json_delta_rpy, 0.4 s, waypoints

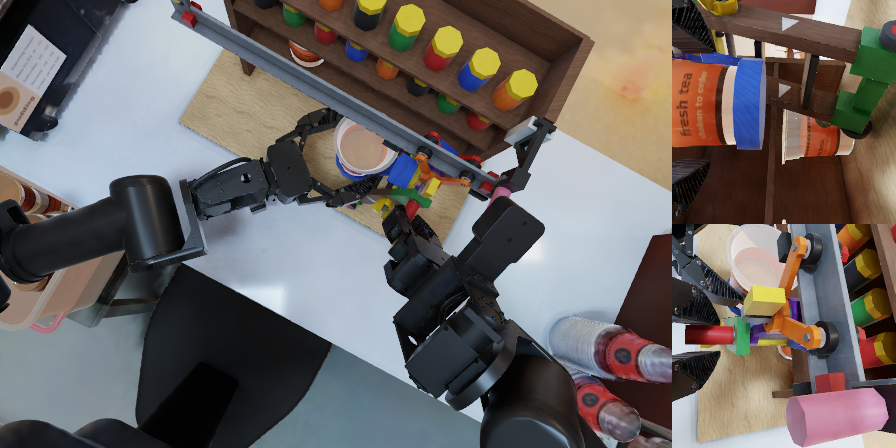R 425 -156 244, 50 22 -84, -1 -97 -26, 23. L 508 -59 189, 75 -64 -14, 65 76 -1, 91. Camera 303 -47 840, 12 -4 -99, 47 -88 9

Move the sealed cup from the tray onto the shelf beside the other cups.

{"right": {"position": {"x": 0.0, "y": -0.2, "z": -0.1}, "rotation": {"roll": 0.0, "pitch": -0.1, "yaw": 0.1}, "grip": 0.21}, "left": {"position": {"x": 1.8, "y": -2.2, "z": -0.6}, "rotation": {"roll": 0.1, "pitch": 0.1, "yaw": 0.0}, "grip": 0.69}}
